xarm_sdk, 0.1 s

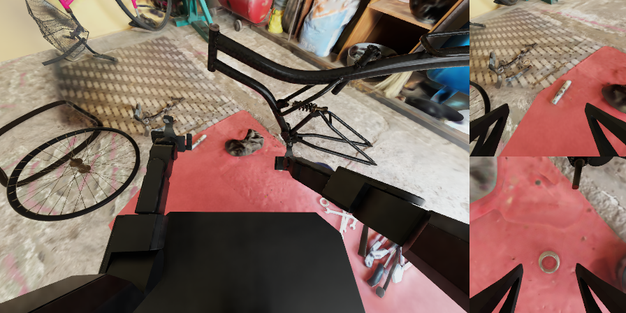R 578 -231 60, 44 -3 -90, -8 -100 -1, 68. L 611 275 264, 85 10 -51, 2 -99 -16, 99. Base. Camera 219 26 770, 49 0 -87, 0 -100 0
right.set_servo_cartesian([577.9, -231.0, 59.6, -179.6, -26.5, -4.6])
right.set_gripper_position(575)
left.set_servo_cartesian([611.0, 275.1, 263.7, -163.1, -57.6, -13.1])
left.set_gripper_position(843)
base.move(0.0, 0.0, 0.0)

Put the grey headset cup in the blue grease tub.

right.set_servo_cartesian([574.9, -231.1, 38.7, -180.0, -26.2, -4.3])
right.set_gripper_position(581)
left.set_servo_cartesian([610.9, 275.3, 263.8, -163.1, -57.6, -13.1])
